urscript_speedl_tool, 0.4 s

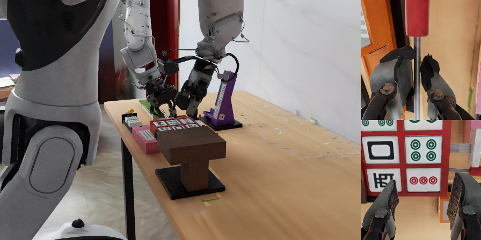R 15 289 980, -39 91 -13, -31 0 95, 56. L -32 387 1162, 42 88 -20, -90 37 -24, 7. Camera 442, 0 31 95, 100 0 0

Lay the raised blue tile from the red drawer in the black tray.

speedl(in_tool([-0.008, 0.000, 0.013, 0.00, 0.00, 0.00]), a=5) # right
rq_move(135) # right
speedl(in_tool([0.006, -0.008, -0.021, 0.00, 0.00, 0.00]), a=5) # left
rq_move(255) # left
